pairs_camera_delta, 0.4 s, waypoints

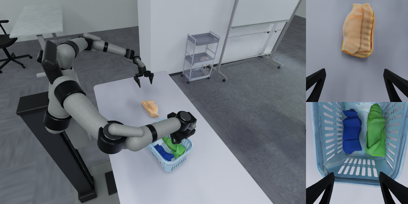R 130 191 889, -23 65 72, 78 -33 54, 68. L -56 -131 1284, 20 92 35, -89 32 -33, 90. Camera 974, 1 -73 -68

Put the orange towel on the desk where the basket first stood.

R: position x=-2 y=+2 z=+1 rotation rx=-0.3 ry=-0.6 rz=+0.7 grip=+1 | L: position x=+0 y=+2 z=+0 rotation rx=-0.2 ry=+0.0 rz=+0.1 grip=+1
